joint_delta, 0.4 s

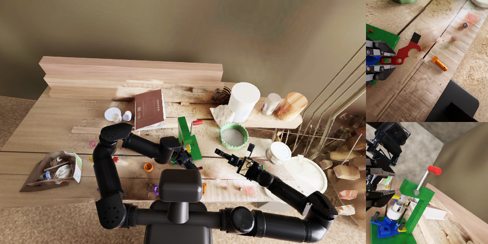R joints 86 -84 -56 -126 -122 7 33, 370 -203 282, 50 87 -2, 42 -26 -87, 28. L joints -99 26 -109 -128 22 40 -46, 327 -45 174, 3 -29 -96, -59 76 -25, 17. Camera -110 -7 1276, 56 0 -83, 4 -100 2

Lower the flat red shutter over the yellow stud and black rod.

R500500500500500500500499 L483494557535486493480485
